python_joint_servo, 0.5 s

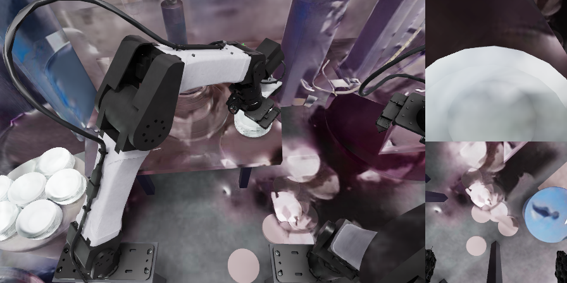R joints -38 66 67 -69 0 -1, 195 -381 187, 28 -22 -93, -61 -79 0, 94. L joints -43 128 104 -45 0 -1, 380 -115 43, 25 -23 -94, -67 -74 0, 93. Camera -82 -9 561, 58 2 -81, 2 -100 -2
right.servo_j([-0.662, 1.160, 1.162, -1.204, 0.002, -0.011])
right.gripper.move(0.094)
left.servo_j([-0.742, 2.240, 1.811, -0.793, -0.004, -0.014])
left.gripper.move(0.093)

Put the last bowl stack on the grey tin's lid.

left.servo_j([-0.742, 2.309, 1.914, -0.842, -0.016, -0.028])
left.gripper.move(0.085)
